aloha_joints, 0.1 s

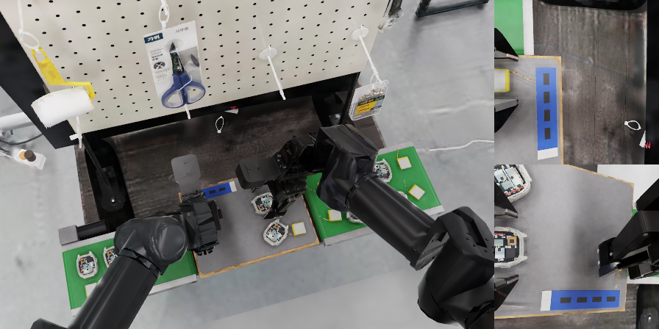R joints -52 -14 63 -44 7 9 68, 540 -79 127, -6 42 -91, 99 14 0, 57. L joints -47 17 -62 -65 97 39 56, 547 67 126, 42 0 -91, 0 -100 0, 41. Camera 161 56 1198, 40 -10 -91, -25 -97 0
[-0.826, 0.296, -1.085, -1.135, 1.696, 0.676, 0.980, 0.38, -0.914, -0.243, 1.091, -0.772, 0.127, 0.157, 1.189, 0.54]

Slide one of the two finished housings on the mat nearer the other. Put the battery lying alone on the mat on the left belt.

[-0.821, 0.295, -1.084, -1.137, 1.697, 0.668, 0.987, 0.02, -0.916, -0.241, 1.091, -0.767, 0.128, 0.153, 1.188, 0.19]
